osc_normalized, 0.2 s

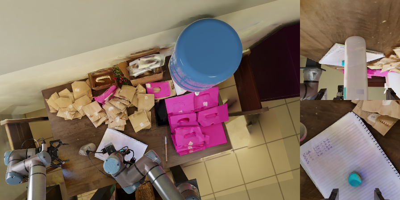R 349 16 130, 0 0 -100, 29 -96 0, 56. L 431 296 138, -16 -93 -34, 99 -17 0, 88. Camera 518 -209 1534, 7 -1 -100, -23 -97 -1

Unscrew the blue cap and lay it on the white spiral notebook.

[0.000, 0.000, 0.000, 0.000, 0.000, 0.000, -0.27, 0.002, 0.001, 0.002, 0.000, 0.000, 0.000, -1.00]
